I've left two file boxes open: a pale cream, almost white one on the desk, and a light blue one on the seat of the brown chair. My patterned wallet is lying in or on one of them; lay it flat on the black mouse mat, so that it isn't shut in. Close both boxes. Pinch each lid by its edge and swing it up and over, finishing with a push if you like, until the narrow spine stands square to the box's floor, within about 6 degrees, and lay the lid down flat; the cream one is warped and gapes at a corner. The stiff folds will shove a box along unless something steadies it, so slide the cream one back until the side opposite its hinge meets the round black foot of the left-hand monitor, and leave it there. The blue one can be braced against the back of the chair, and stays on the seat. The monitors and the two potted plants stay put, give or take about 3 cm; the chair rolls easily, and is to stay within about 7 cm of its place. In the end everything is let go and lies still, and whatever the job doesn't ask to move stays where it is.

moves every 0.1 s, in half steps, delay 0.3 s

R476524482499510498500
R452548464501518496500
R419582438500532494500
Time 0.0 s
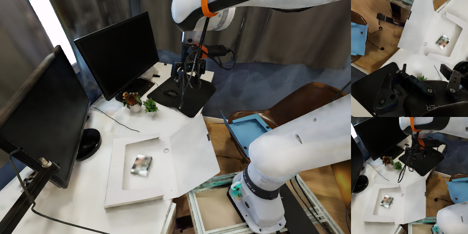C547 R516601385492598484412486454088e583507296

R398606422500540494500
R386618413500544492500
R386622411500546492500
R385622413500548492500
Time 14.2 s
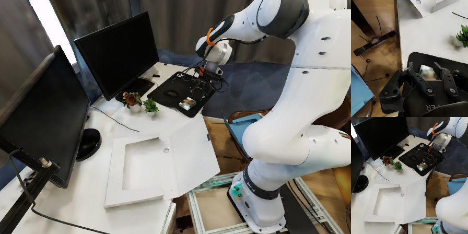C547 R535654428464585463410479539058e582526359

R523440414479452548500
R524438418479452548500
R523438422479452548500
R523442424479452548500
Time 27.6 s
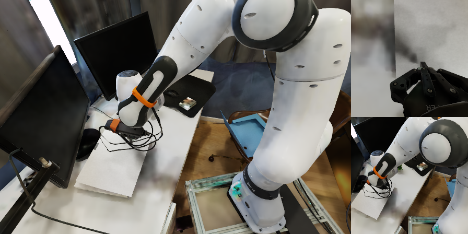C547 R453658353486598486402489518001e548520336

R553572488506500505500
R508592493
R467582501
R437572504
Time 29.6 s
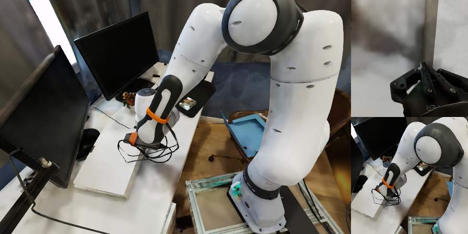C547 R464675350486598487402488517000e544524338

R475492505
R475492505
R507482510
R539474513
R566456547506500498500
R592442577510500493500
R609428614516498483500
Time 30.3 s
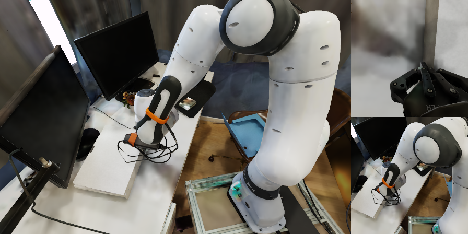C547 R464676350486598487402489517000e544524338

R615422635520496475500
R635432631519492472514
R646448619516490470510
R667476590510488472522
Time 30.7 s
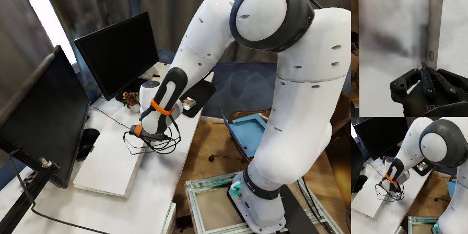C547 R472671362490599491402492518000e549521337

R681496567507484473512
R691512548503480474526
R696518536501478475516
R696518529500476477529
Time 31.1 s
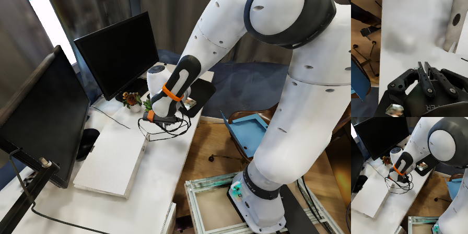C547 R491665382505600500401505515018e556517335

R696514527500476477520
R694514528500476477514
R690512527500478479505
R685514525498478480500
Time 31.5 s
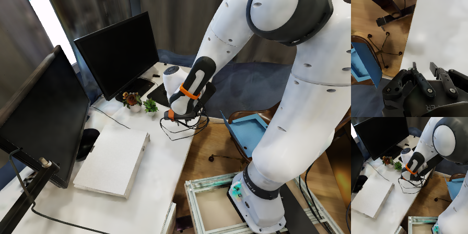C547 R518669391518598503402518506047e560516336

R680516524498478480500
R676520523497476482500
R674528524497476482500
R668534523495478485500
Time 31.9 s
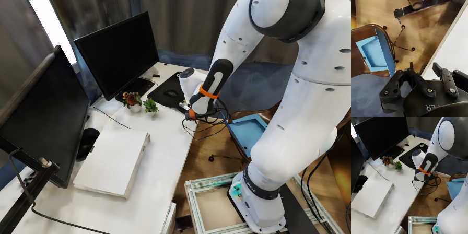C547 R543672398530595506405530499057e564516339

R663538521495478485500
R627554514495484489500
R593570510496490495500
R544562501496496501500
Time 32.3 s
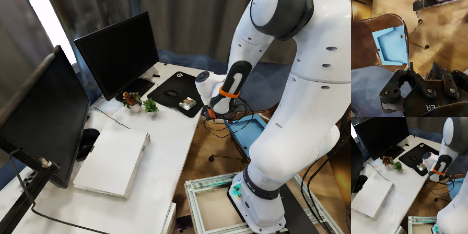C547 R574674406543590512411544488057e569517344

R513548494495498504500
R495530489495498506500
R490516486498498507500
R489508484498500507500
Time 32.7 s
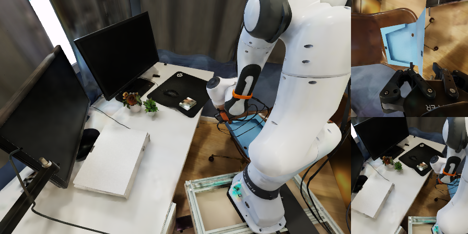C547 R589680410547587514415549484057e570521351

R490506482498500507500
R492506481498500507500
R494504481
R498502486
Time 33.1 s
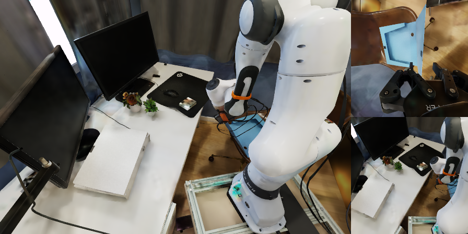C547 R589683411547587513415549482057e569523353

R500500492
R501496496
R500496500
R500494500
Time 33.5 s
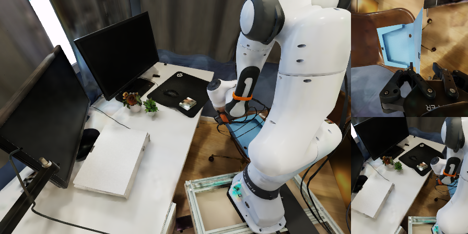C547 R589684408545588512413547482057e570523354

R498494501
R499494502
R500494500
R500496500
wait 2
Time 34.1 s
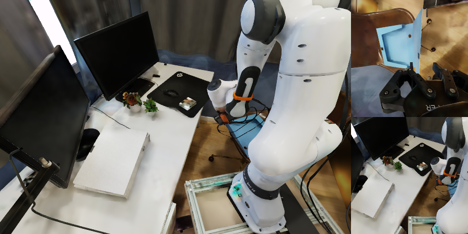C547 R589684408545589512413546482057e570523354

hold
hold
R517526501499500498496
R530550504
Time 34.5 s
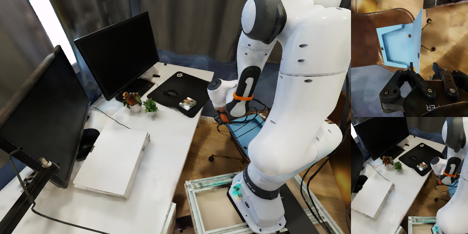C547 R588684408545589513413546482057e570523353

R542574506501502498492
R545592512499502498495
R543598519500500500491
R538598524498500501495
R530584524498500501494
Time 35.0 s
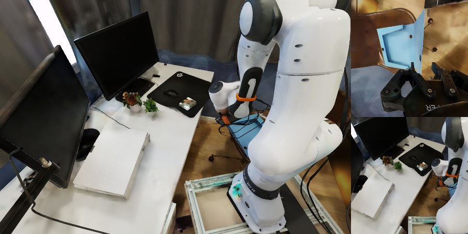C547 R592687407545588513414547483049e570525356

R524572524
R514552521500498500460
R508536519500498500460
R505526515500498500463
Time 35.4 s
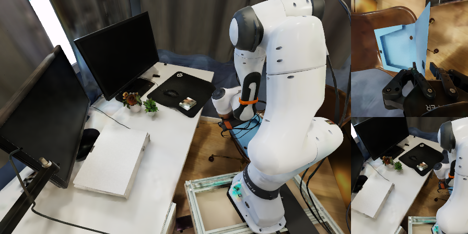C547 R597696408546588513414547483042e568533364

R504520513500500500473
R503518512501500502483
R503518510501500502493
R503518510
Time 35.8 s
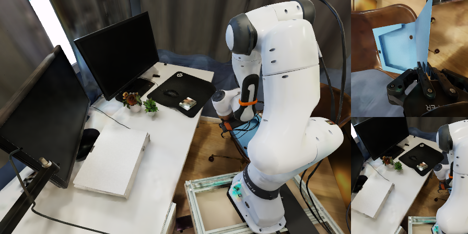C547 R598700409546588513414548483018e567537367

R502514508
R501510504
R502506501
hold
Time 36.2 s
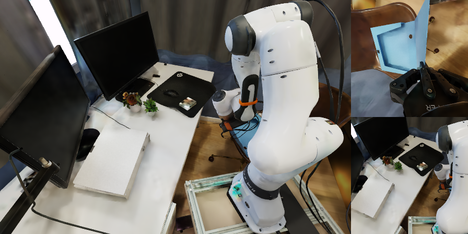C547 R598702410545588513413547483003e567538368

hold
hold
R518486505497498509498
R537478512492498521498
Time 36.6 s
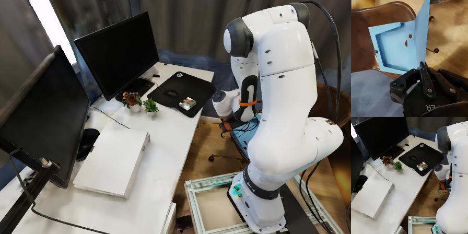C547 R598703410545588513413546483003e567540369

R555470515489498533498
R566464518488500537498
R570462517487500541498
R567464514487500541498
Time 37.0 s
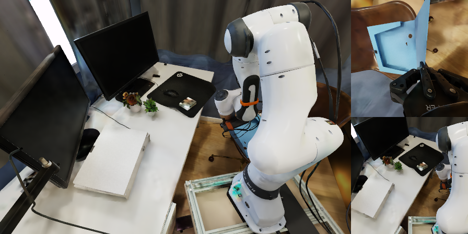C547 R601703411541591512411542482003e570540369

R564468510487498541498
R564468506487496541498
R567472507486496544498
R570476511485496546498
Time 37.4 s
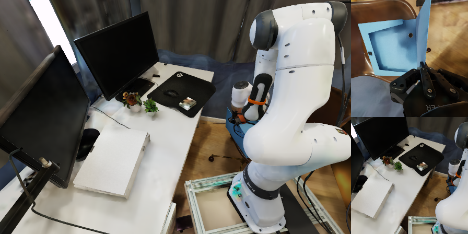C547 R611700416523597506405524482003e590537368

R578480517484494551498
R580488524485494555498
R584496529484494557498
R585502533484496559498
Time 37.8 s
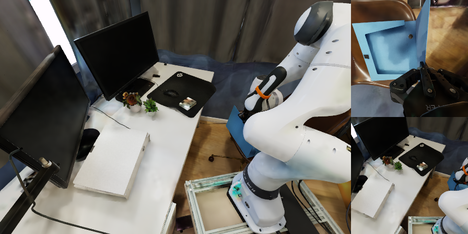C547 R622697417502600499402502482003e617537358

R586510535485496561498
R584516538485496563498
R580522537487496562498
R573526537489496562498
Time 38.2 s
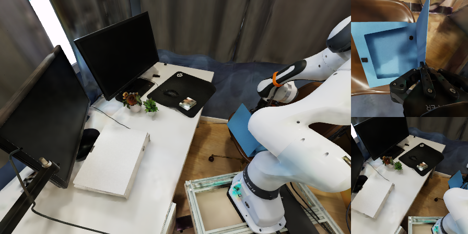C547 R637695420478597491404477483003e636545349

R546520528495496545498
R519514522499496532498
R496506516502496520498
R484500511504496513498
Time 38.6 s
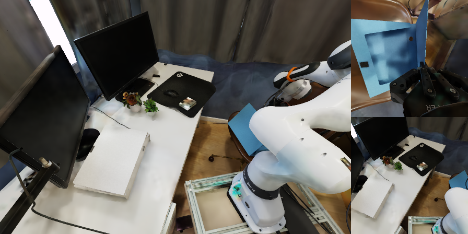C547 R650697424455588483413453486003e646561349

R480498510503494512498
R479496508505494511498
R479496508505494511498
R478496509505494509498
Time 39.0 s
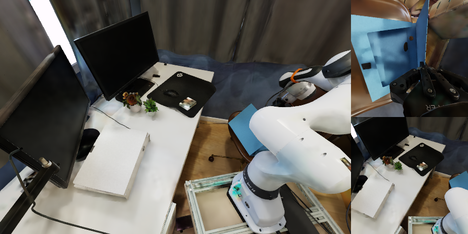C547 R654699425449584482416447488003e648570350

R478496509505494509498
R478496509505494509498
R478496509505494509526
R477496507505494509526
R479494508505494509523
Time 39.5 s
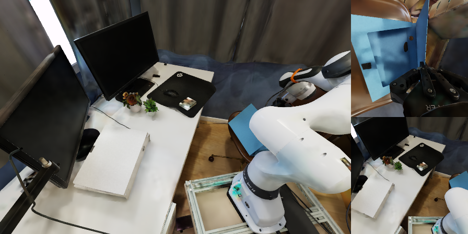C547 R654699425449584482416447488003e648571350

R489486512504496507514
R498476513506498505500
R503474510
R503478503
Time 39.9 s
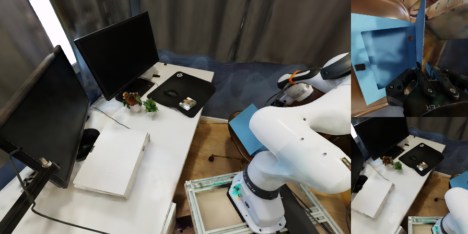C547 R651702425447583481418444487027e648572350

R501482496
R500488492
R500492492
R500494492
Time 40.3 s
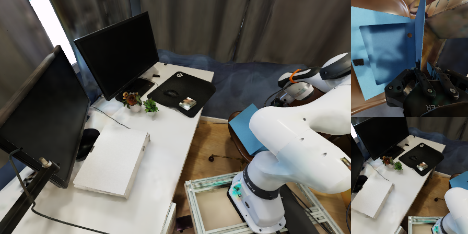C547 R651700427446582483419443485029e648573351

R498498492
R521476494
R544454495
R556438500501500498500
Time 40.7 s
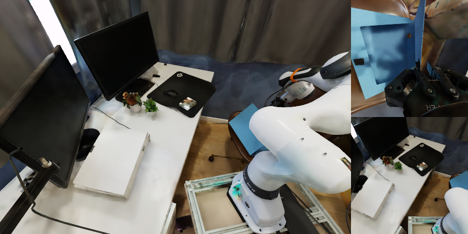C547 R651699427446582483419443485029e648572351

R562432507502500493500
R531442507504500486500
R501454502506498479500
R458460492510496464493
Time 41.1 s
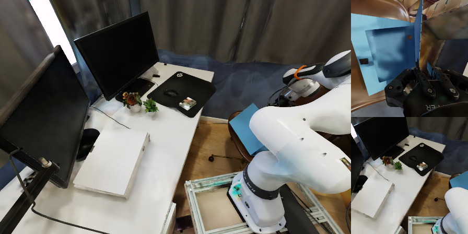C547 R656693426446582483419444485029e648569349

R429460479516496449493
R410480464518496434487
R402496450518496426492
R403546441519496423486
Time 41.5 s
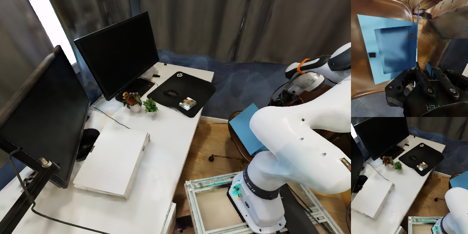C547 R658685429455588487414453481024e645559348

R413582445519498423492
R434572461517498445494
R449576482516498456495
R468578499517498459495
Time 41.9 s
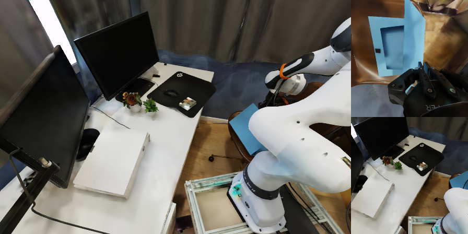C547 R647686426483598494405482476012e635542347

R505572515516500470500
R524570524512498484500
R541566532507498494500
R556564535506498498500
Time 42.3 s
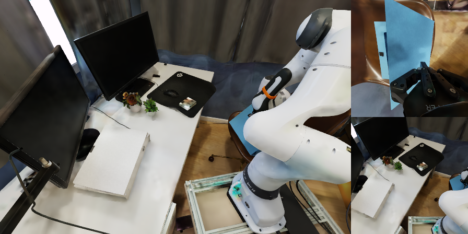C547 R639700419514599500404513475000e618540361

R573554541502498514500
R580546545500496527500
R593550547499496532500
R603556553502498529500
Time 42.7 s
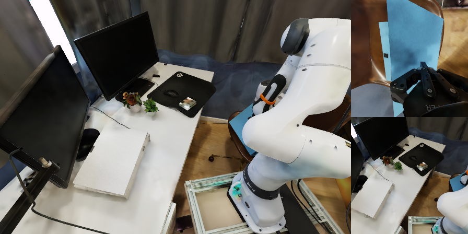C547 R645706420519598501405519476000e616546366

R597576553503498518500
R581598555503498512500
R563616557504496507500
R556624556504496505500
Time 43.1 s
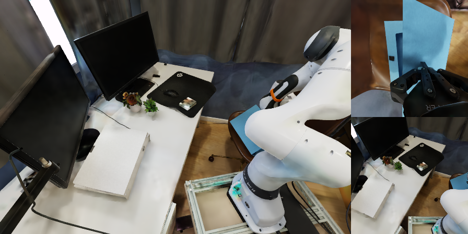C547 R660709423507600499403507476000e632553359

R548626550504498505500
R545624545
R534608538
R525590534
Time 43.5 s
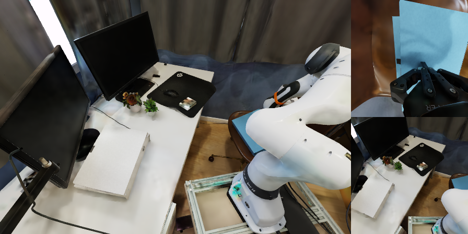C547 R671720426505600499403504475000e640567359

R515566529
R507544525
R500530523
R498522521
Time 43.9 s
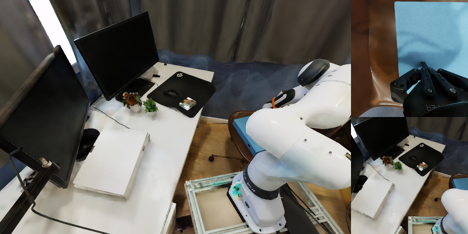C547 R676732428504600499403503475000e642580360

R496520520
R493520519
R494520514
R497516509
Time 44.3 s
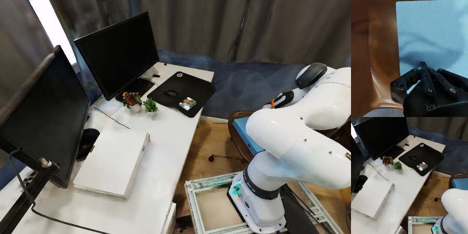C547 R677734430504600499403504476000e642583360

R499510504
R501504502
R499504498
R498504499
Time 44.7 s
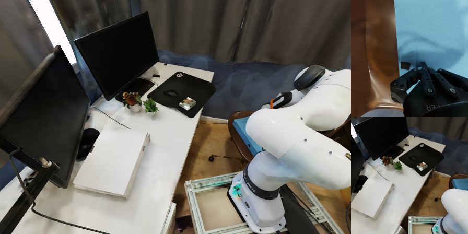C547 R677736431503600500403503475000e642586361

R498504499
R498504499
R498468499
R498432499
R484380494500500500524
R471334486500500500524
R447308470498498499540
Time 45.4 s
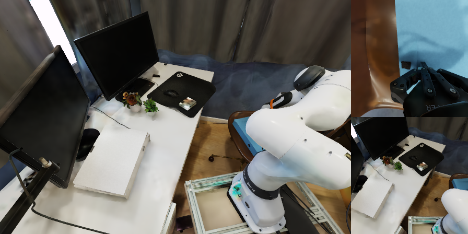C547 R677736432503600500403503475000e642585360

R428300455496500499540
R420320442494502500540
R422342435492504500540
R442390438492504500540
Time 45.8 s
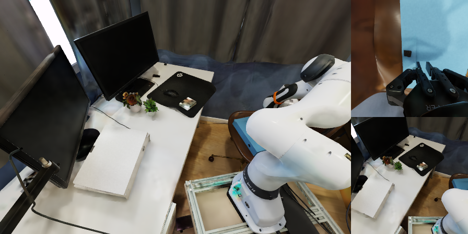C547 R675720436503600504404504474027e641573359

R463430444494506500539
R478460452496506499529
R486476458496506499520
R488480466498506499511
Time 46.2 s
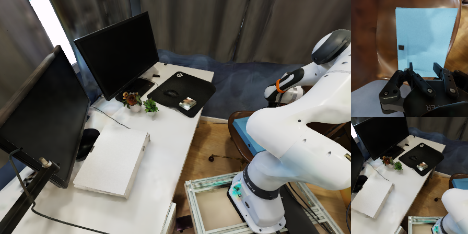C547 R667701434503600502404503472064e636554356

R492478473498506499500
R494478479
R493482483
R492490488
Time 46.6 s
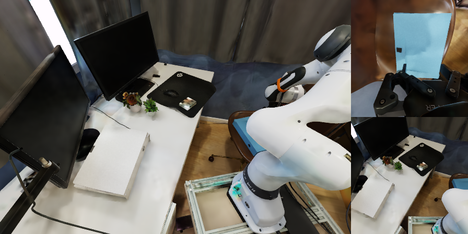C547 R665699431502600501404502473088e635551354

R494498493
R498504499
R502506501
R504506505
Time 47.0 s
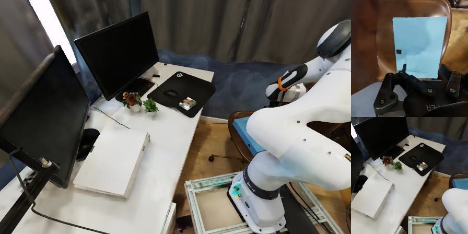C547 R664696428503600500403503475088e634548353

R504506505
R504506505
R504506505
R504506505
R504506505
R504506505
R504506505
R504506505
R504504505
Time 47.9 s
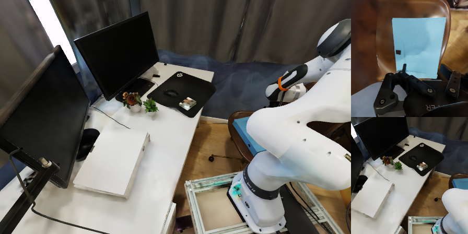C547 R664696428503600500403503475088e634547353

R503502503
hold
hold
hold
hold
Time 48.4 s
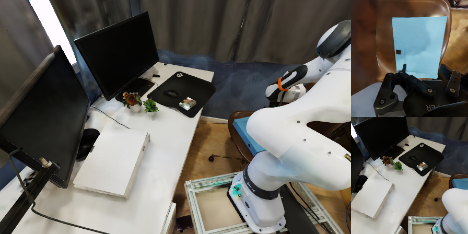C547 R664697428503600500403503475088e634548353

hold
hold
hold
hold
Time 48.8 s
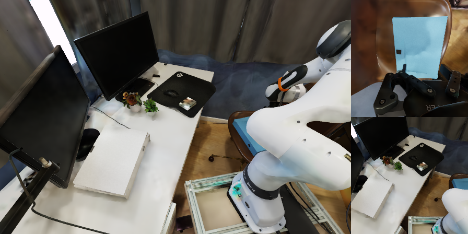C547 R665697429503600500403503475088e634548353

hold
hold
hold
hold
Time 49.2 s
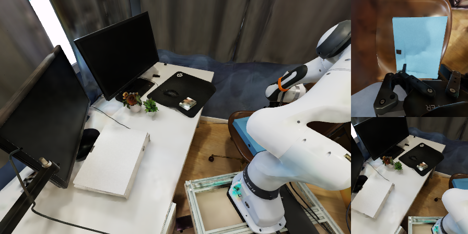C547 R665697429503600500403503475088e634548353

hold
hold
hold
